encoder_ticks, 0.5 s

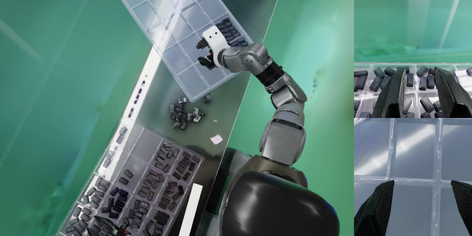R joints 4 -45 -36 -4 70 67 -27, 219 -395 64, 51 -31 -80, -54 -84 -1, 60. L joints -5 15 15 -28 -12 42 -18, 331 189 120, 94 -17 -30, -16 -99 4, 29. Camera 169 2 881, 8 -20 -98, -93 -36 0
2090,1533,1636,2006,2849,2808,1742,60,1997,2213,2224,1725,1913,2530,1841,29

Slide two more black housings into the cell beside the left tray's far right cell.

2239,1484,1553,2131,2784,2727,1951,59,1997,2213,2224,1725,1913,2530,1841,28
